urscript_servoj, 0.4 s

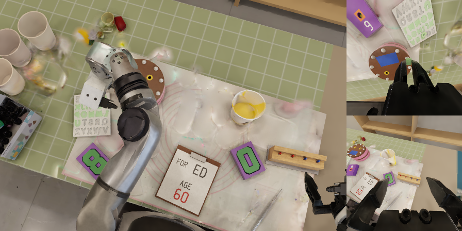R joints 39 -81 -77 -19 85 65 29, 235 -271 213, 71 32 -63, 38 -92 -4, 81. L joints -116 9 125 32 14 -40 75, 314 250 104, 2 9 -100, 15 98 10, 11. Camera 78 9 924, 24 8 -97, 31 -95 0
servoj([0.6866, -1.4212, -1.3358, -0.3259, 1.4832, 1.1375, 0.4981]) # right
rq_move(0) # right
servoj([-2.0299, 0.1495, 2.1846, 0.5580, 0.2513, -0.7030, 1.3043]) # left
rq_move(221) # left

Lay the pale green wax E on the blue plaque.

servoj([-1.9378, 0.1522, 2.1694, 0.9325, 0.1715, -1.2696, 1.3770]) # left
rq_move(255) # left
